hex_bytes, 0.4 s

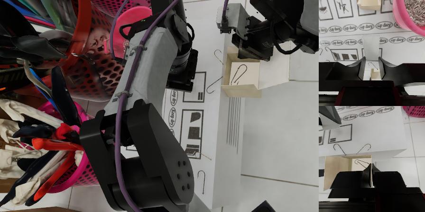R -147 725 307, -86 51 7, 15 12 98, 2. L -267 652 236, -48 88 -1, 15 9 98, 42. Camera 697, -45 86 24, 89 46 0

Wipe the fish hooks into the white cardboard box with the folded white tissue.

800800800800800800FF38058027F97FE8047FAFFF
